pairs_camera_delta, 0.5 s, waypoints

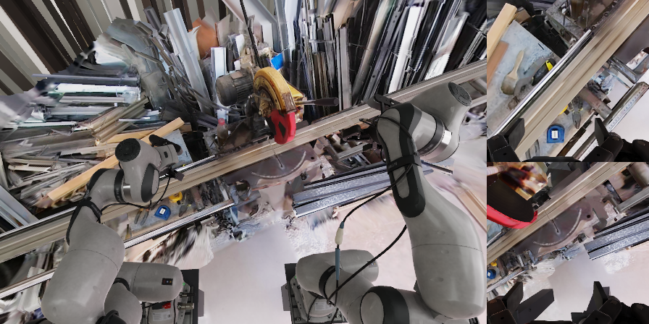R 367 -55 918, -32 27 91, 93 25 26, 89. L -291 42 1065, 5 21 98, 91 39 -13, 89. Camera 1266, 0 -49 -87

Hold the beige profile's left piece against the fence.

R: position x=-45 y=-140 z=-77 rotation rx=-25.9 ry=-20.6 rz=+20.1 | L: position x=+99 y=-9 z=+147 rotation rx=-12.7 ry=+10.1 rz=+34.9
